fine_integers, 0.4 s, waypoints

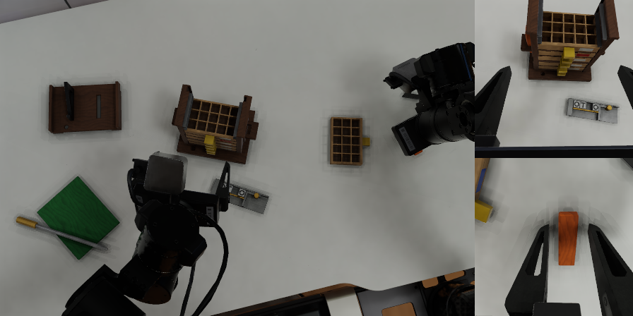R 300 -308 18, 17 5 -98, 24 -97 -1, 35. L 302 51 146, 76 -37 -53, -39 -92 8, 97. Camera 160 20 839, 19 -5 -98, -24 -97 0
29977,-30822,1849,-30779,-3742,-2746,3478,30245,5138,14635,25003,-4523,13460,9680

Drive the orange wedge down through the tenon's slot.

29585,-30797,4500,-30781,-3771,-2373,3466,30222,5155,14651,24999,-4523,13454,9680
